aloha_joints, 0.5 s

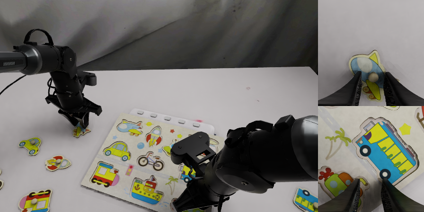R joints 44 93 -36 -22 22 34, 226 -114 28, 27 11 -96, 49 -87 4, 26. L joints -5 134 -101 0 63 6, 444 211 20, 1 1 -100, -31 -95 -1, 27. Camera 6 -37 477, 74 3 -67, 1 -100 -3
[-0.086, 2.339, -1.756, 0.003, 1.097, 0.105, 0.27, 0.764, 1.631, -0.625, -0.390, 0.379, 0.600, 0.26]

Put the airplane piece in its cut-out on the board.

[-0.086, 2.340, -1.750, 0.003, 1.086, 0.105, 0.22, 0.764, 1.642, -0.628, -0.387, 0.371, 0.605, 0.26]
